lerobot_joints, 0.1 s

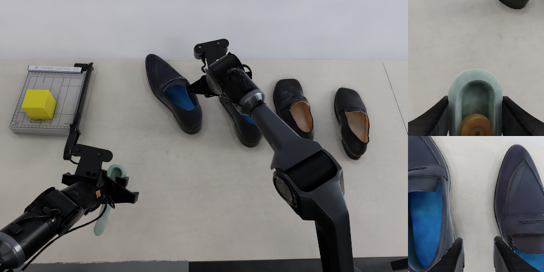R joints 31 128 -118 -12 56 19, 509 -70 159, 49 7 -87, 23 -97 5, 27. L joints -28 67 -31 14 22 -23, 258 173 145, 55 -21 -81, -31 -95 4, 42. Camera -11 3 859, 47 -5 -88, -4 -100 4
{"right_j1.pos": 30.9, "right_j2.pos": 128.3, "right_j3.pos": -118.0, "right_j4.pos": -12.1, "right_j5.pos": 56.2, "right_j6.pos": 19.3, "right_grip.pos": 27, "left_j1.pos": -28.4, "left_j2.pos": 67.3, "left_j3.pos": -31.0, "left_j4.pos": 14.1, "left_j5.pos": 22.1, "left_j6.pos": -23.3, "left_grip.pos": 42}

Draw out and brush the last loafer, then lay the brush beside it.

{"right_j1.pos": 33.2, "right_j2.pos": 133.5, "right_j3.pos": -126.3, "right_j4.pos": -11.2, "right_j5.pos": 60.3, "right_j6.pos": 17.6, "right_grip.pos": 28, "left_j1.pos": -28.4, "left_j2.pos": 67.3, "left_j3.pos": -31.0, "left_j4.pos": 14.1, "left_j5.pos": 22.1, "left_j6.pos": -23.3, "left_grip.pos": 0}
